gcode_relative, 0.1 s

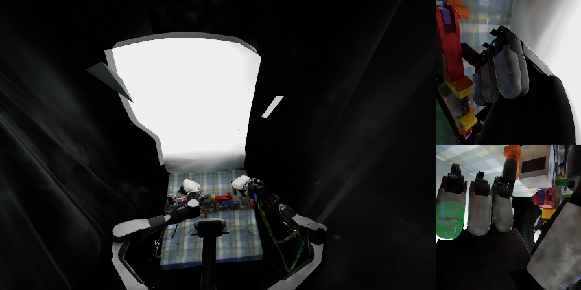R 497 -144 64, -37 56 -74, -91 -37 17, 63, tips 51 122 68, 60 35 74, 27 85 -6, 44 78 -15, 57 75 -29. L 491 133 89, 0 -8 -100, 100 3 0, 18, tips 38 -94 71, 42 -53 76, 19 -77 4, 34 -75 -9, 48 -74 -22. Camera -47 -45 1183, 64 0 -77, -3 -100 -3

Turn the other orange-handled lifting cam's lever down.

T1 G91 G1 X0.4 Y0.3 Z2.0 A0.0 B0.3 C0.1 S60.1
T2 G91 G1 X0.3 Y0.0 Z0.3 A0.0 B0.0 C0.0 S43.9
